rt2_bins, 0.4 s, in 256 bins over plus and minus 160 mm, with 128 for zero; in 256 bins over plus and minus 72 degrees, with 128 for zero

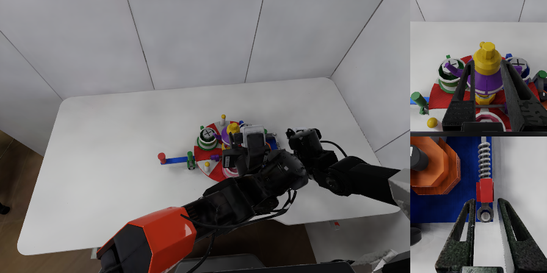R 337 -225 70, 58 1 -81, 3 -100 1, 20. L 334 -47 226, 96 6 -26, 6 -100 -2, 23. Camera 73 61 688, 51 -5 -86, -9 -100 0

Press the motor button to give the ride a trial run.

0 118 126 140 128 128 128 201 128 128 128 128 128 128 193
